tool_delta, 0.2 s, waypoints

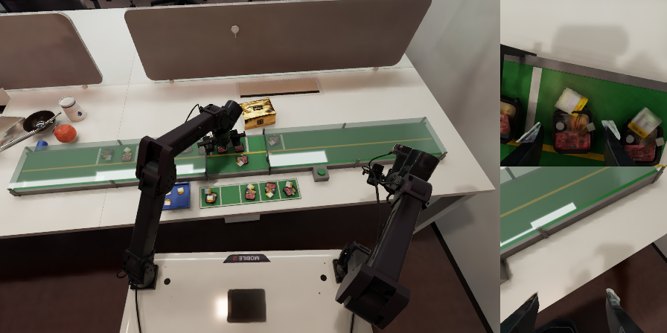R 422 699 404, 27 77 58, 91 0 -41, 57. L -99 819 609, -8 96 28, 96 0 28, 56. Camera 866, 1 84 54, 100 -1 0

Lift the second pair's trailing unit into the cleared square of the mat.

R500500500500500500501 L499501502500500501467
